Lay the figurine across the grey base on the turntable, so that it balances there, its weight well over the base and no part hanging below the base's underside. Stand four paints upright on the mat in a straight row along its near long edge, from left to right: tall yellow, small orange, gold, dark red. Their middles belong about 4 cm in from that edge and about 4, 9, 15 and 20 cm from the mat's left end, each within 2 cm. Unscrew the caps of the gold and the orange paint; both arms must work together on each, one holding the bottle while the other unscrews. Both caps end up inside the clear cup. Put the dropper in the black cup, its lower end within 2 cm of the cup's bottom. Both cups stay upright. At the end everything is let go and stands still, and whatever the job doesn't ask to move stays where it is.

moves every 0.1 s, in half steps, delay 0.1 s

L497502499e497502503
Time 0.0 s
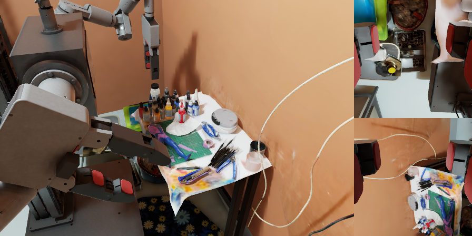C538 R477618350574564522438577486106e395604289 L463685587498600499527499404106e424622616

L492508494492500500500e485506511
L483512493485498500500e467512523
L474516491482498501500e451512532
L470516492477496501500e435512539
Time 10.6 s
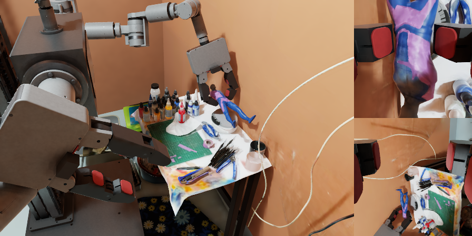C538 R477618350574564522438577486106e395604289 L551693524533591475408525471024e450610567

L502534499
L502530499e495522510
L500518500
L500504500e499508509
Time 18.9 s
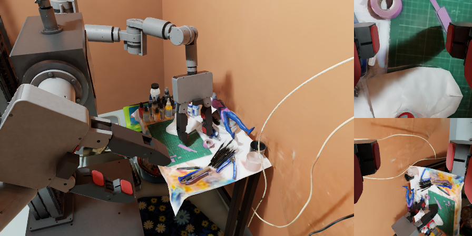C538 R477618350574564522438577486106e395604289 L518714490506595471409494459106e450612555

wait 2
L500502500
L502502499
L504502499
L503502497
L501502497
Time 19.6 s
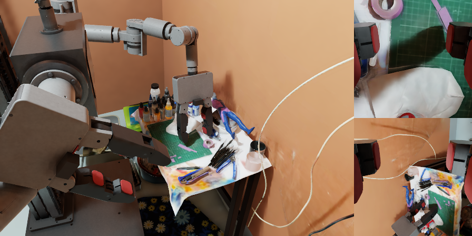C538 R477618350574564522438577486106e395604289 L518714490506595471409494459106e450612554

L500504500
L500504500
L500504500e501488497
L500504500e501488497
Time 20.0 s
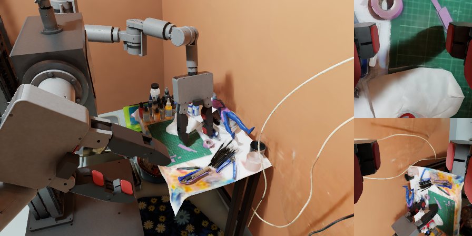C538 R477618350574564522438577486106e395604289 L518715490506596471409494460106e450612553

L500500500
L500500500
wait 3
L497502499
L496504499
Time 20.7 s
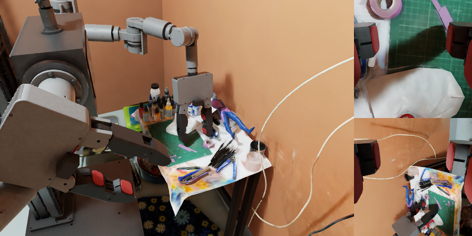C538 R477618350574564522438577486106e395604289 L518715489506595471409494460106e450611554

L491502497
L486500494
L486500494
L486502496
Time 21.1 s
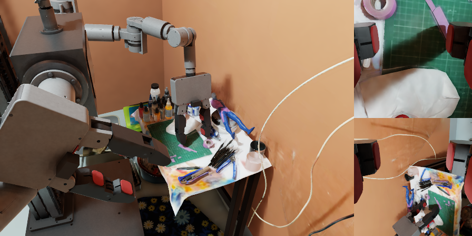C538 R477618350574564522438577486106e395604289 L516715488506595471409494460106e450611557

L484502496
L484502496
L491496497e500486506
L497490499e503480501
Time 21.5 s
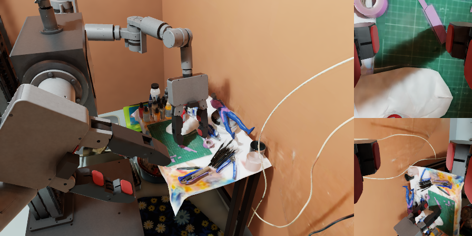C538 R477618350574564522438577486106e395604289 L512716487506596471409494460106e450611560

L507488502
L514490504
L519496507
L524500509
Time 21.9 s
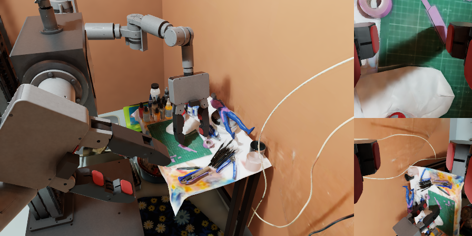C538 R477618350574564522438577486106e395604289 L514714488506595471409494459106e451609559

L519504507
L509506503
L504502501
hold
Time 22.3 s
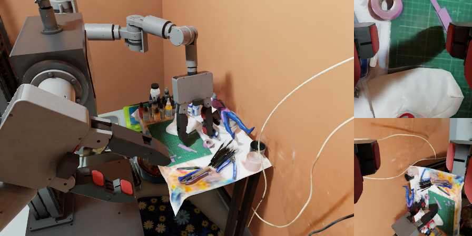C538 R477618350574564522438577486106e395604289 L518714490507595471409494459106e451609555

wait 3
L500504500
L498508501
L497506499
L497504499
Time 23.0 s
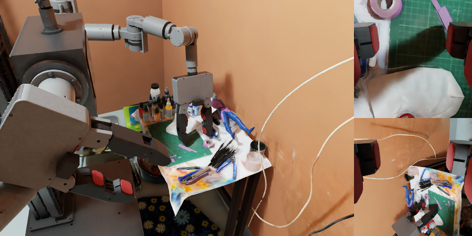C538 R477618350574564522438577486106e395604289 L517715489506595471409494460106e451610555

L497502499
L495502497
L493502498
L493500498
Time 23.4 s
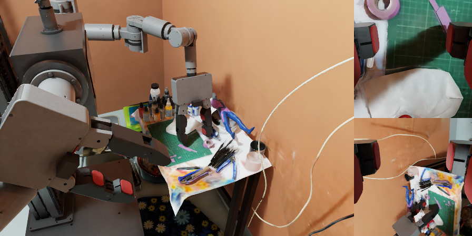C538 R477618350574564522438577486106e395604289 L517715489507595471409494460106e451610556

L495500497
L495502497e501488502
L493500498e501486504
L493498498
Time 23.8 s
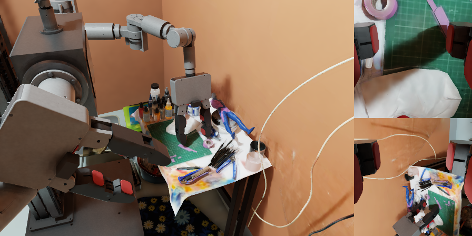C538 R477618350574564522438577486106e395604289 L516715488507595471409495460106e451609557

L495500497
L497500497
L496500499
L496500499
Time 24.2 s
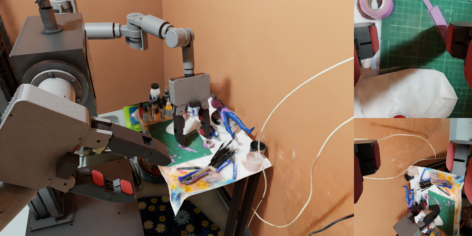C538 R477618350574564522438577486106e395604289 L515716488507595471409494460106e451608559

hold
L497500499
L497502499
L497502499
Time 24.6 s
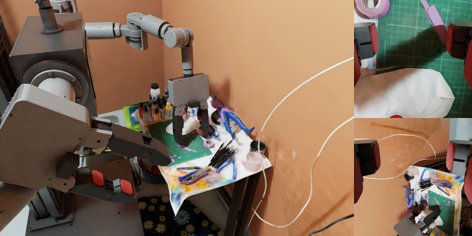C538 R477618350574564522438577486106e395604289 L513716487506595471409494460106e451608560

L496502499
L497504499
L497504499
L497500497
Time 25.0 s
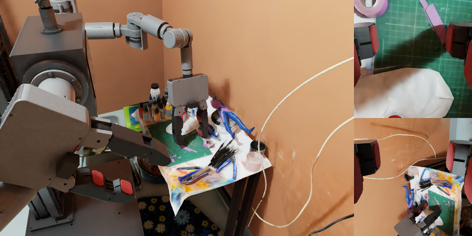C538 R477618350574564522438577486106e395604289 L513716487507595471409494460106e451608560

L497500497e500488500
hold
hold
L498500501
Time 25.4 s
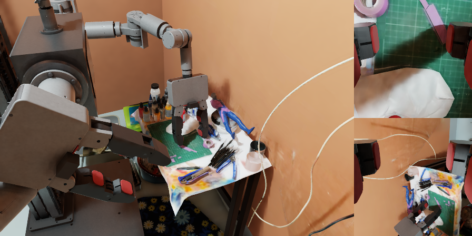C538 R477618350574564522438577486106e395604289 L513716487507595471409494460106e451607561

hold
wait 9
L500494500
L500488500
L504486501
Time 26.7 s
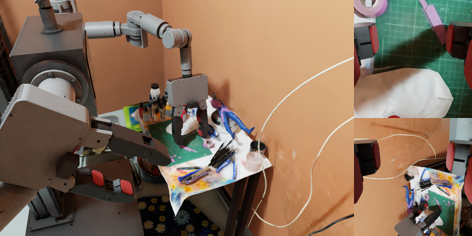C538 R477618350574564522438577486106e395604289 L512716487507595471409494460106e451607561

L507486502
L520492502
L528496504
L521502502
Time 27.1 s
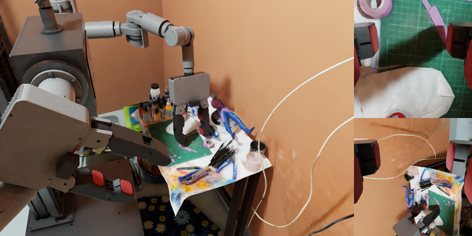C538 R477618350574564522438577486106e395604289 L515714488507596471409494459106e451606558

L516508499
L508506500
hold
hold
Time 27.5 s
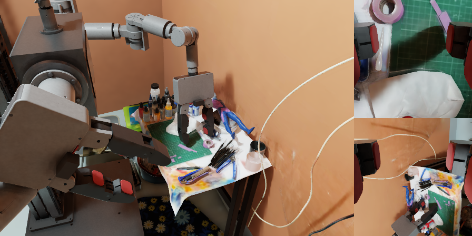C538 R477618350574564522438577486106e395604289 L519714488507595471409494459106e451607552

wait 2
L502502499
L502502499
L500504500
L500506500
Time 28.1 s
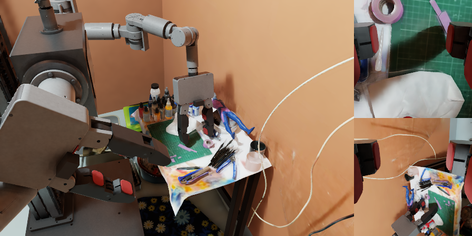C538 R477618350574564522438577486106e395604289 L519715488507595471409494459106e451607552

hold
hold
L500504500
L501506502
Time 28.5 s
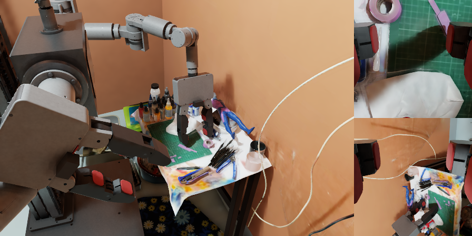C538 R477618350574564522438577486106e395604289 L518715488506595471409494460106e451607552

L500506500
L500506500
L500506500
L500500500
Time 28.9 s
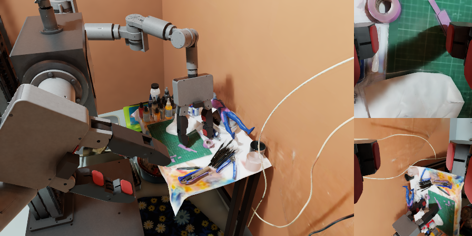C538 R477618350574564522438577486106e395604289 L518716488507595471409494460106e451608552

L500500500
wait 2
L503500501
hold
L503500501
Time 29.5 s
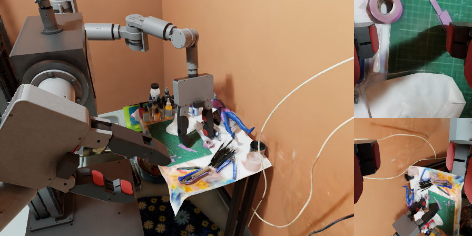C538 R477618350574564522438577486106e395604289 L519716488507595471409494459106e451608552

L504500501
L505502503
hold
L500504500
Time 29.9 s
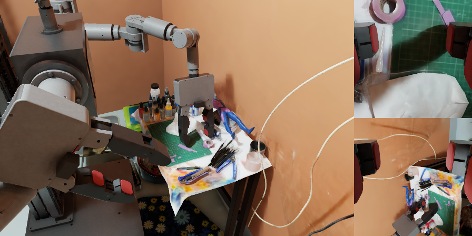C538 R477618350574564522438577486106e395604289 L520716489507595471409494459106e450608551

hold
L500504500
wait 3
L500498500
L500496500
hold
L496498499
L493498498
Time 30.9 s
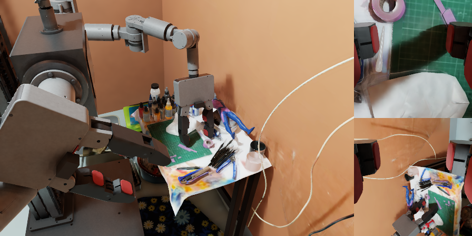C538 R477618350574564522438577486106e395604289 L519717488507595471409494460106e450609551

L493498498
L493500498
L493500498
L493500498
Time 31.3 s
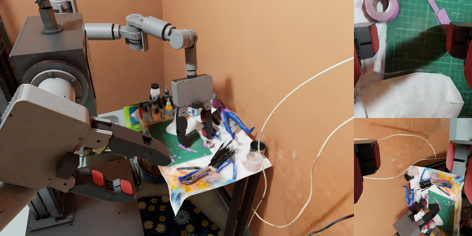C538 R477618350574564522438577486106e395604289 L517717487507595471409494460106e451608554

L499500509
L504498520
L500498527
L495500531
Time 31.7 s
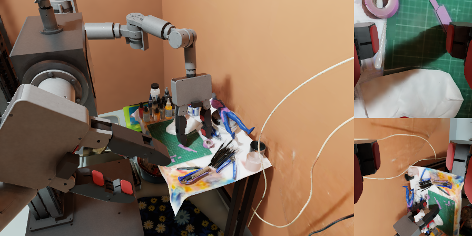C538 R477618350574564522438577486106e395604289 L517717490506595471409494460106e451608557

L496500526
L495500518
L492502509
L494500502
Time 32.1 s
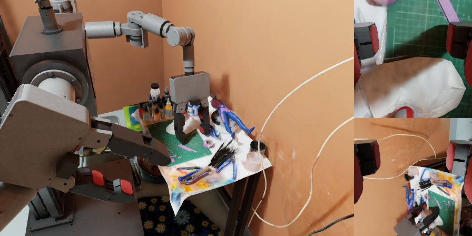C538 R477618350574564522438577486106e395604289 L515717494506595470409494460106e450607564

L496500499e501490502
L496500499
L495496497
L495490497
